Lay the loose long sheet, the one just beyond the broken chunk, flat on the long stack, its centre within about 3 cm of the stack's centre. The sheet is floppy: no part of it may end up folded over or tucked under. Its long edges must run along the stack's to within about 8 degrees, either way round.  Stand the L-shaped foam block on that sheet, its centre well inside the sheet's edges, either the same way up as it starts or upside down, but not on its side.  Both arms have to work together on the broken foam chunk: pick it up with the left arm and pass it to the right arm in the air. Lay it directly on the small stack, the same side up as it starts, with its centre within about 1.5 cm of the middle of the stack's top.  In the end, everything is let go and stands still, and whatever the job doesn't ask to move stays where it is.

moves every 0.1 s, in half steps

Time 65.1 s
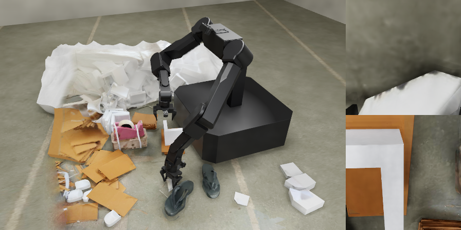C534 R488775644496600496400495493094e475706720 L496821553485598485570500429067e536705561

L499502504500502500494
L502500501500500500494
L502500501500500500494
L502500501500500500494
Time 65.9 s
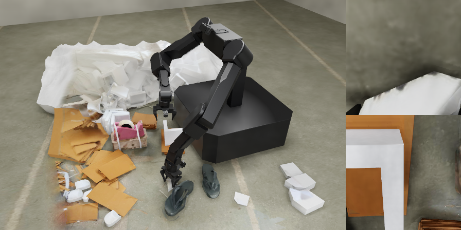C534 R488775644496600496400495493094e475706720 L496821553485598485570500429063e536705562

hold
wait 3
R498498499496502502500 L499490502500498500500
R496496499493502502500 L497478503500496500500
R490488499485500503500 L487448513503490503500
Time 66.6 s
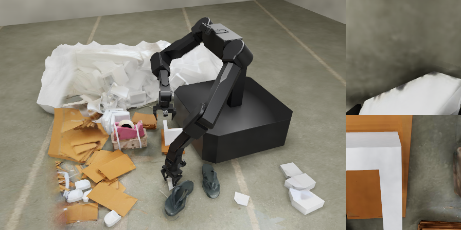C534 R488775643495600493400494494094e475706721 L498821556487598485571498430063e536703561

R481482497476502506500e493482533 L475418511503484505500
R476478501471504507500e497484544 L454396511504476511500
R476474501471500510500 L447392523505468512500
R476474501470502508500 L446406546508466512500
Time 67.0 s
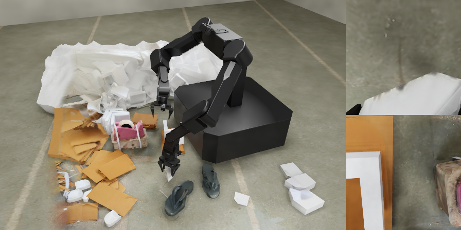C534 R482770642489595472401488497094e475703730 L493805560488598483584501446063e538695554

R477472496467502509500 L445418556508464512500
R482476500468502507500 L443424556505462512500
R485480503469502506500 L440428559505462512500
R482478500468502507500 L442436566508464512500
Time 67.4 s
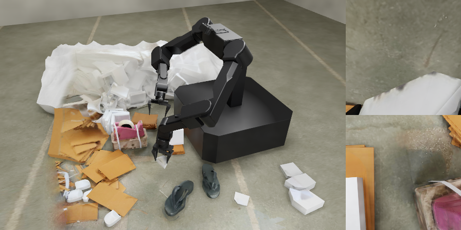C534 R477765640483585450402481502094e477703739 L484791569487597481596508474063e540695552

R479478500468504507500 L448446581511466509500
R480478502468504507500 L453446581509464508500e505546525
R480478502468504507500 L450442573507464511500e503548528
R479478503468504507500 L451444574511462512500
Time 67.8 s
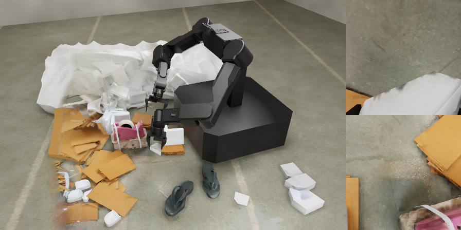C534 R472759639478569431403477508094e480703746 L476780582488597480599513502063e540702557

R476480504469504506500 L452444570509464511500
R475482505471504507500 L452442570508464509500
R471482504471504510500e525518526 L452442572508464509500
R469488506471506507500e526520525 L454442574508464509500
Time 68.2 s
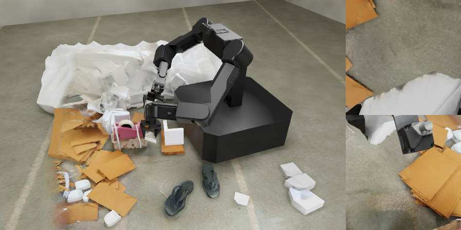C534 R468752637474548416404474515094e483705751 L468769594488597479593518532063e536707563

R468490507471508504500 L456442575508464509500
R467490509472506508500 L456442575508464509500e459490531
R465486507471506510500 L457440576511466509500e442454519
R467490509472506508500 L450430563501470511500
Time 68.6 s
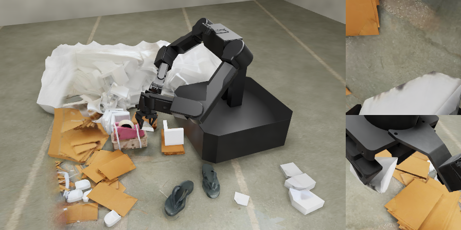C534 R463747637471525408406474522094e486708753 L461761608491598483578518560063e529705569

R468492507471506507500 L440416556498468514500
R469492506475506505500 L450428563502468510500e424410525
R473496504479506503500 L458440556499470510500e432418532
R484496497485504503500 L467454533497468510500
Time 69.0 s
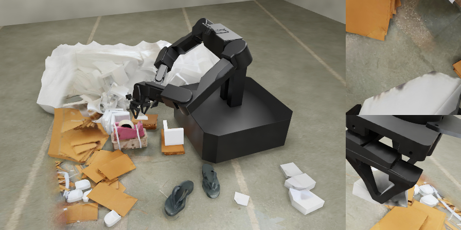C534 R458743639468507406408474530094e488709754 L453750618490598482557521580063e517692573

R492502494490502502500 L479466525501468508500
R498504496494502501500 L490482515504466508500
R498508499 L491482508502466510500
R503508497 L491480508504472508500e485474508
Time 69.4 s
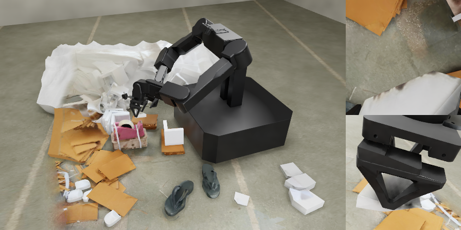C534 R457743638467504406409474531094e488710753 L452749619492598482531520593063e514690576

R503506497 L491482511502480507500
R503506497 L488478505498492506500
R503506497 L491482508
R503504497 L491482505
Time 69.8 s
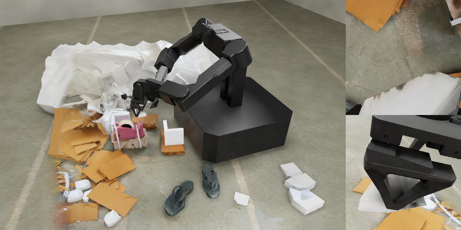C534 R457744638467504406409474531094e488711753 L452749620492598481524520595063e513688577

L489484504
L489484504
L492486504
L495490503
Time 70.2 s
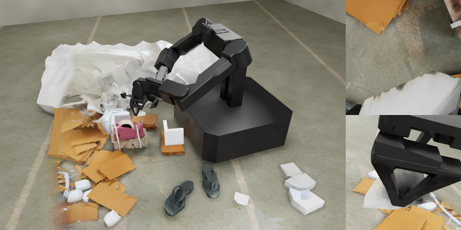C534 R457744638467504406409474531094e488711753 L451747620490598481525521595063e512688577

L499496502
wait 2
R498500496504500498500
R498500493507502495500
R496494483514502493500
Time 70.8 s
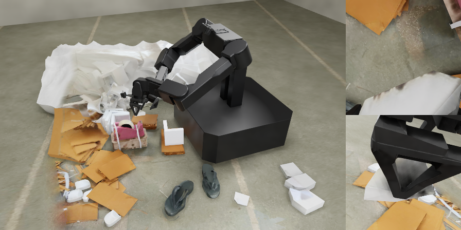C534 R456747638465511407409475532094e488711752 L451746620490598481525521595063e512687577

R496488476519504493500
R495474462516502493500
R499474452516500490500
R497488451511500493500
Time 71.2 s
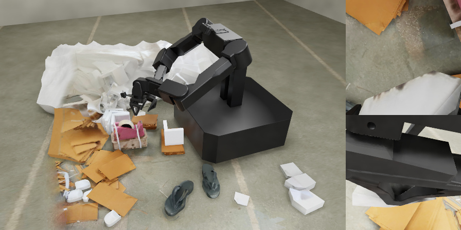C534 R454746632462526411408476532094e485710748 L451746620490598481525521595063e512687577

R496492452505498497500
R495504465
R490506478
R492506491
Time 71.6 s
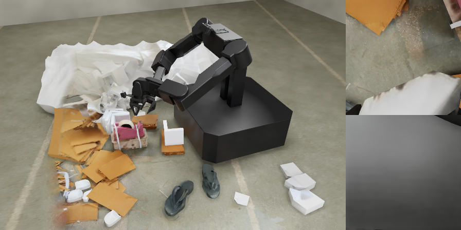C534 R453745626463528412408476531094e483710742 L451746620490598481525521595063e512687577

R497504495
R498498496500500500495
R500498497500500500495
R501498496500498500492
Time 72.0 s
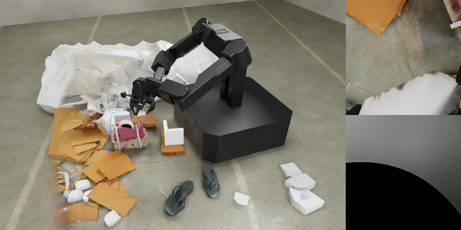C534 R453746626462528412408476532087e483711741 L451746620490598481525521595063e512687577

R503498497500498500492
R498496499500500500492
R498498499500500500492
R500498500500500500492
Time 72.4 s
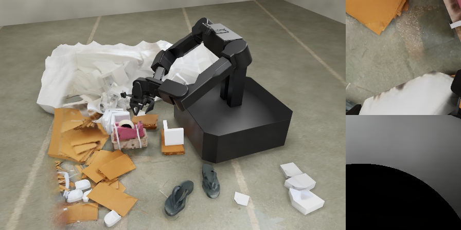C534 R452746626462528412408476532075e482710741 L451746620490598481525521595063e512687577

R501498498500498500492
R504498498500498500492
R503498500500500500492
R503500500500500500495
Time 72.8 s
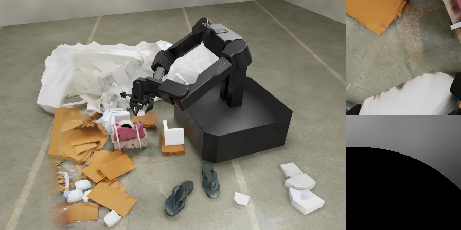C534 R452746626462529412408476532070e482710741 L451746620490598481525521595063e512687577

R501500498500500500492
R500500500500500500495
R501500498500500500495
R500500500500500500495
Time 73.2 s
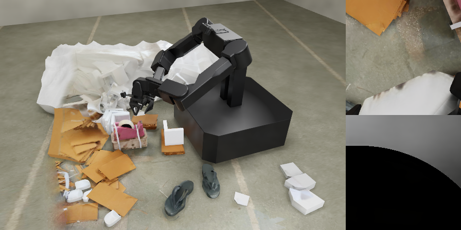C534 R452746626462529412408476532070e482710741 L451746620490598481525521595063e512687577

R500500500500500500506
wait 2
L500502500500500500514
L500502500500500500513
L502502501502502501509
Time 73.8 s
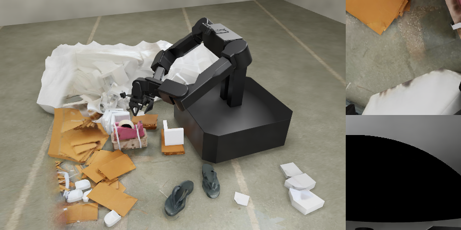C534 R452746626462529412408476532069e482710741 L451746619490598481524521595072e512687577

R504496498 L502500504
R504498498 L502498504
R504496498 L502500504
R504498498 L503494503
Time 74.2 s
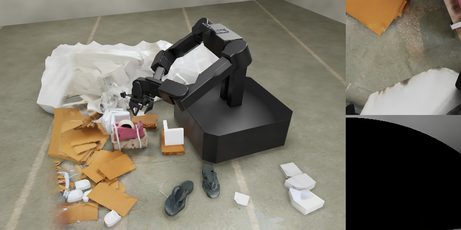C534 R452746626462529412408476532069e482710741 L451746620490598481525521595073e512687577

R503496497 L504488501
R503496497 L507472495e493460486
R503496497 L506458487e493444481
R501494498 L499440457495502503500
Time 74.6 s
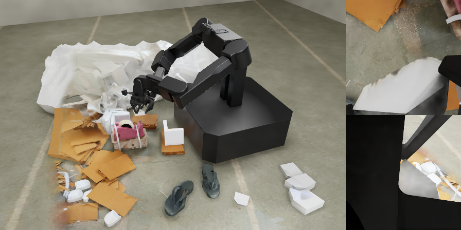C534 R453745625463528411408476531069e482710741 L453742621491598482527520594075e512681575

R497502500 L498438441
R500508513 L498452402497494503500e530440436
R501508524 L499468374497492503500e540440427
R508510553 L503480354493492502500
